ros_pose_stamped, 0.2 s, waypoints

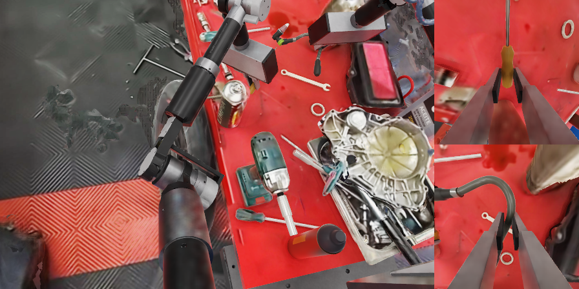R 642 -79 109, 31 6 -95, -1 -100 -7, 9. L 588 112 51, -14 -34 -93, -74 -59 32, 15. Camera 148 388 835, 34 -17 -93, -21 -97 10
right_pose: {position: {x: 0.6417, y: -0.0790, z: 0.1087}, orientation: {x: -0.987, y: 0.013, z: -0.154, w: 0.032}}
right_gripper: {position: 0.0086}
left_pose: {position: {x: 0.5879, y: 0.1116, z: 0.0513}, orientation: {x: 0.891, y: -0.413, z: 0.010, w: 0.186}}
left_gripper: {position: 0.0152}

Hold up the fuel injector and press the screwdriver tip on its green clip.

right_pose: {position: {x: 0.6431, y: -0.0763, z: 0.1109}, orientation: {x: -0.987, y: 0.015, z: -0.155, w: 0.035}}
right_gripper: {position: 0.0031}
left_pose: {position: {x: 0.5894, y: 0.1099, z: 0.0522}, orientation: {x: 0.891, y: -0.414, z: 0.008, w: 0.187}}
left_gripper: {position: 0.0101}
